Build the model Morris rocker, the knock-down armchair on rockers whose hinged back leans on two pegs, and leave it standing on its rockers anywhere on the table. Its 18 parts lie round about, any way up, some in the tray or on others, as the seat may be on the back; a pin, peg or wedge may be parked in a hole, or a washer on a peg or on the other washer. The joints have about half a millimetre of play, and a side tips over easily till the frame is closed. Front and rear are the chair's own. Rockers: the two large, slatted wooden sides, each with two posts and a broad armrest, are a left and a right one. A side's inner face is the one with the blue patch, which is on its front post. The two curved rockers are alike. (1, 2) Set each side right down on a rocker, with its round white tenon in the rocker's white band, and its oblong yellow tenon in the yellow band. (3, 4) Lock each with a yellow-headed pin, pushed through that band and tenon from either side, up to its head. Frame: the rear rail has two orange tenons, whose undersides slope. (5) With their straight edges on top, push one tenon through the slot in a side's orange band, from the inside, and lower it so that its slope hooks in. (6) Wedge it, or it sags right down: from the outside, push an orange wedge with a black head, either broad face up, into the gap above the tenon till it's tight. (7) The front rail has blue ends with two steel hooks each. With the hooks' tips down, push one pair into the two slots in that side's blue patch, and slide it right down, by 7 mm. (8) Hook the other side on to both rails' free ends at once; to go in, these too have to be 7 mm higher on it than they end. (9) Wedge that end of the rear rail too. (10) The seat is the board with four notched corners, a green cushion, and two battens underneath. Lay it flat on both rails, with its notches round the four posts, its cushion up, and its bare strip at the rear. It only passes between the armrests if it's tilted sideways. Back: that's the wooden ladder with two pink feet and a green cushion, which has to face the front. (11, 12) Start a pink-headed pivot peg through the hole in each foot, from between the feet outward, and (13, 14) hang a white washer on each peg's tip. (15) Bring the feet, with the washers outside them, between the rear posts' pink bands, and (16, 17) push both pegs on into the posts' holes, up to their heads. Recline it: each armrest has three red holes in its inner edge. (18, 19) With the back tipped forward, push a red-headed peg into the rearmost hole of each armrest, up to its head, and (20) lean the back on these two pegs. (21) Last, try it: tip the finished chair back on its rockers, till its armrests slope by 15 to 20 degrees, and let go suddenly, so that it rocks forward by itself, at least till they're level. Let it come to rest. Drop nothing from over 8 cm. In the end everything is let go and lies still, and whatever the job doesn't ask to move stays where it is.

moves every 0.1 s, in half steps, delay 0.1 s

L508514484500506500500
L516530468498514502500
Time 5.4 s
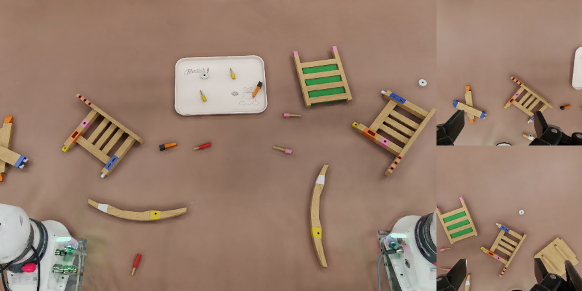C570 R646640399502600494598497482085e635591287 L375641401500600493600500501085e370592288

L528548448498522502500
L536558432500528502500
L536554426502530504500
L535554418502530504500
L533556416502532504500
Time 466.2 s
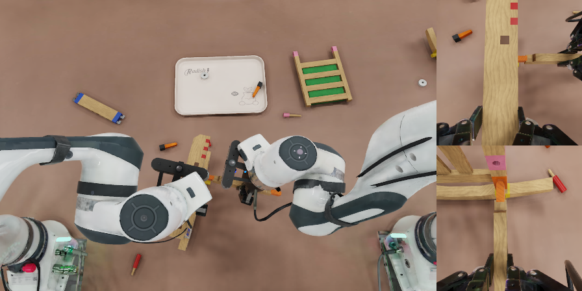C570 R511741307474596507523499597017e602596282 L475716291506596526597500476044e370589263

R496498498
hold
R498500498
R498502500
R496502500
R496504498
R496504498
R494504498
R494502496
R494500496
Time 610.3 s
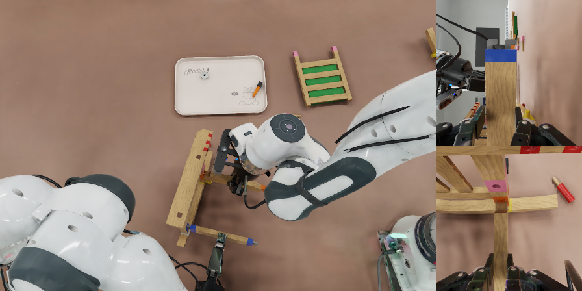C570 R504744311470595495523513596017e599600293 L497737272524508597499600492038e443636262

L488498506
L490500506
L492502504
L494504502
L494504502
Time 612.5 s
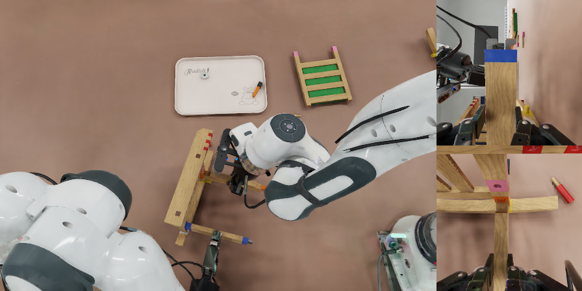C570 R504744311470595495524513596017e599600293 L494737273524510597500599490038e442634263

L498506496
L498508496
L498510496
L500512496
L500514496
L500514496
L500516496
L500518496
L500518496
L500518496
L500518496
L500518496
L498516496
L498514498
L500508500
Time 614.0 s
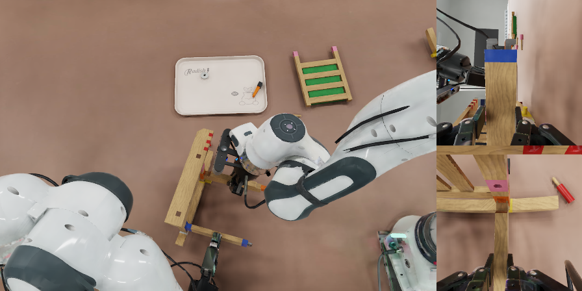C570 R504744311470595495523513596017e599600293 L494739272526509596500600491038e443635263

hold
hold
hold
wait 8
R500500500
R500500500500502500531
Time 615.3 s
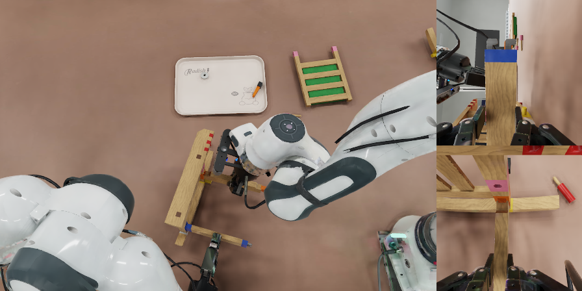C570 R505745311471595494523513596017e599600293 L494739272526508596500600491038e443636262

R500500500500502500531
R500500500500502500531
R498498502500502500523
R496496504502502502512
R496494504 L502496498
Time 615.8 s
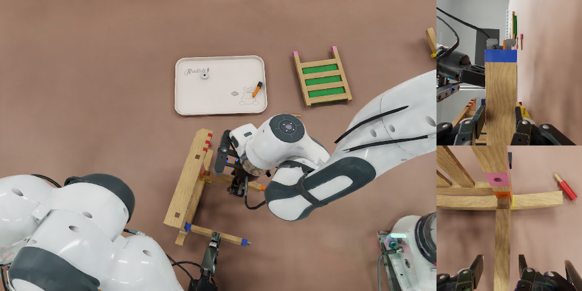C570 R505745310471596494523513596048e599601294 L494739273526508596501600491038e443636262

R496494504 L502496498
R496494504 L500498498
R496494504 L500498498
R496494502 L500498498
R496496500 L500498498
R498496498 L500498498
R500496498 L500498498
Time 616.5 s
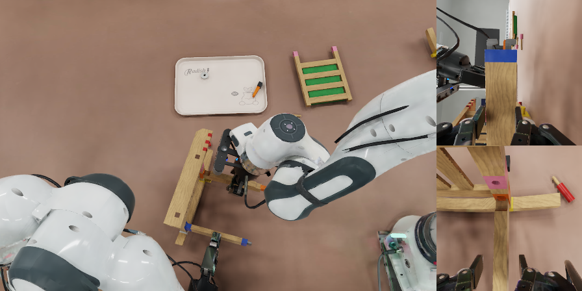C570 R505745311470595495524513596048e599601294 L494739273526508596501600491038e443636262

R500494498 L500498498
R502492498 L500498498
R504490500 L500498498
R506486500 L500498498
R506484500 L500498498
R508480500 L500498498
R508480500
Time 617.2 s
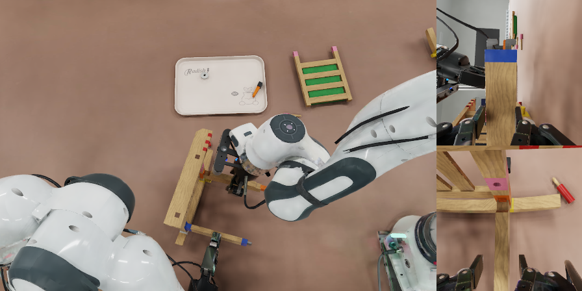C570 R504744311470595495524513596048e599600293 L494739273526508596501600491038e443636263

R512476500
R514474498 L500496498
R522462496 L500496498
R528450496 L500496498
R536436496 L500496498
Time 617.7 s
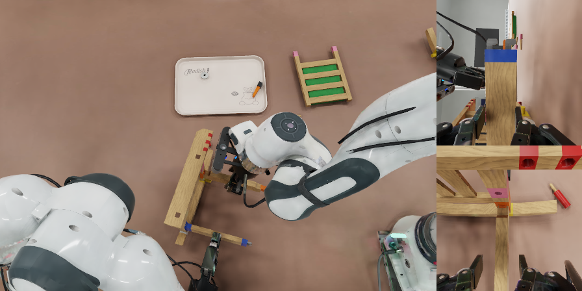C570 R503740312469595496524512596048e602598291 L494740273526509596500600491038e443636263

R542424498
R542426498
R542434498
R536456494
R528476492
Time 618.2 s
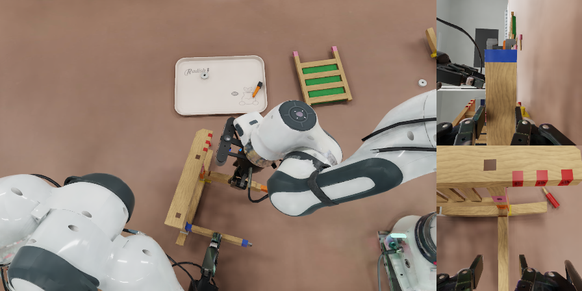C570 R507729313470595496525512596048e608594284 L494739272526509596500600490038e443636263

R522490492
R518498492496496498500
R516498492494496498500
R514498492494496498500
R510494496
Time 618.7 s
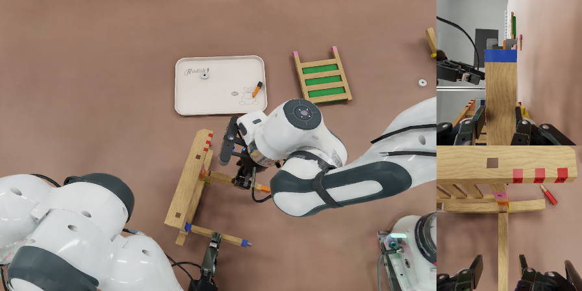C570 R509729312471596495525512596048e611593281 L494739272526509596500600490038e443636263

R506492498
R502492498
R500496498
hold
hold
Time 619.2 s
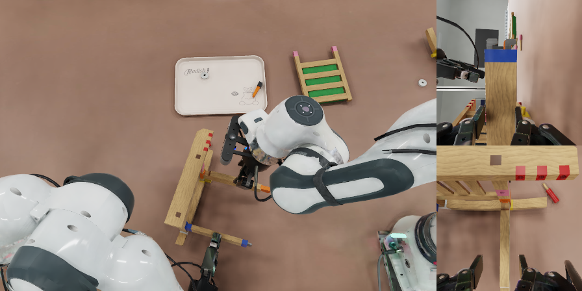C570 R509727311471595494524513596048e611593280 L494739272526509596500600491038e443635263

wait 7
L498496502500500498490
L496496502498500496490
L494494502498500494490
L494494502498500492490
L492494502496500492490
L492494502496500490490
L492494502496500490490
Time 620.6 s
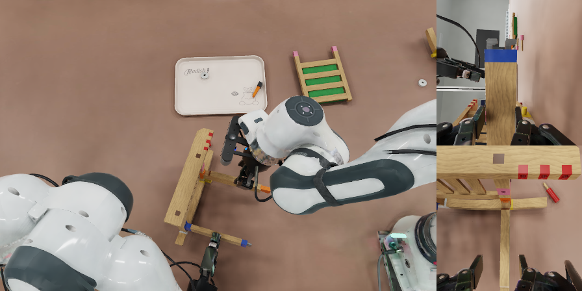C570 R510728311471596494524513596048e611593280 L493738272527509596502600491038e443635263

L494494502496498490490
L494496502496498492490
L496496502496498494490
L496498502496498494490
L496498502496498494490
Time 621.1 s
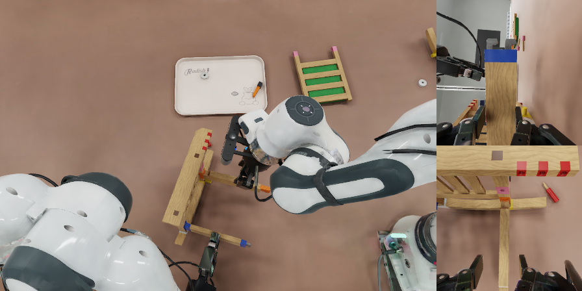C570 R510728312471596494524513596048e611593280 L493738272527508596504599490038e442634263

L496498502
L496500502
L496502502
L498504500
L498504500
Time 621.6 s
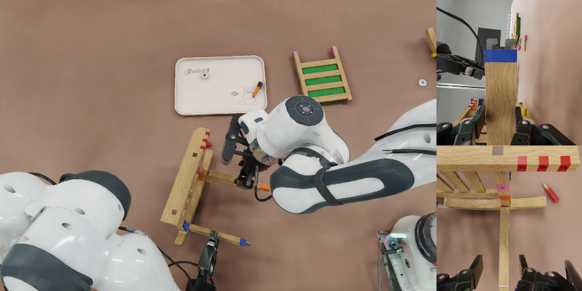C570 R510728312471596494524513596048e611593280 L493737273527509596506599489038e442633263

L498504500
L498504500
L500504500
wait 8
R516484510500502500500
R534470520500504498500
R558456530498508496500
R580444539498510492500
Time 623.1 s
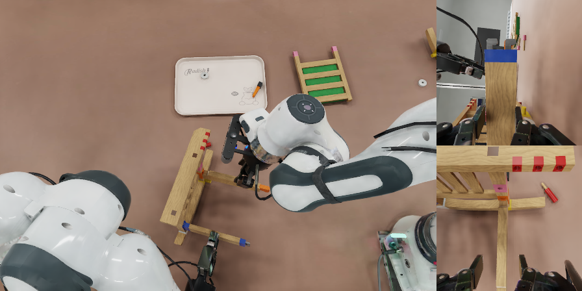C570 R511727314470595493525514596048e613592278 L493737273527509596506599489038e442633263

R594436541500512492500
R604438541500512490500
R612446541500512490500
R616454539500514490500
R594466529500510492500
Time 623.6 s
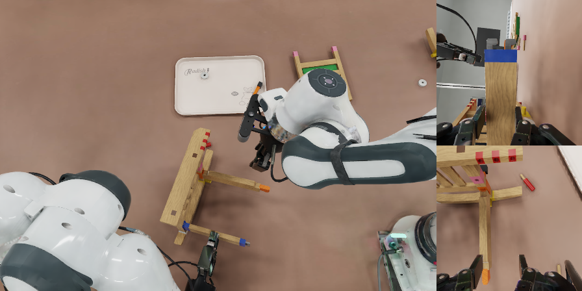C570 R524720322474596493532515594048e620590271 L493737273527509596506599489038e442633263

R594472527498510492500
R596474529498512492500
R604474535496514490500
R588476529498510492500
R592476529498510492525
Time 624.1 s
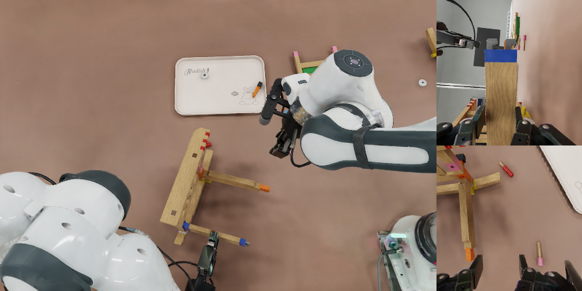C570 R537717330476597493539516591048e625589265 L493738273527509596506599489038e442633263

R598476531500510490525
R608476535498512488525
R596478529500510490513
R600480531500508488500
R604482533500508486500
